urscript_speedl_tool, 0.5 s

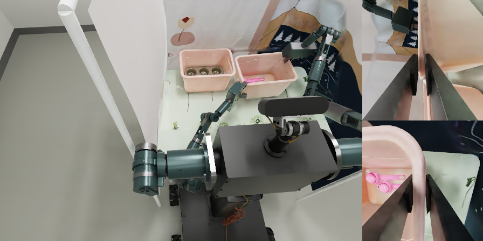R 630 984 978, -13 96 26, 99 10 12, 13. L 347 972 787, 64 3 77, -1 100 -3, 8. Camera 1157, 0 87 50, 100 0 0

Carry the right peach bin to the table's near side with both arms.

speedl(in_tool([-0.035, -0.003, -0.034, -0.01, 0.01, 0.03]), a=5) # right
rq_move(255) # right
speedl(in_tool([0.018, -0.021, -0.026, 0.01, 0.03, 0.01]), a=5) # left
rq_move(255) # left
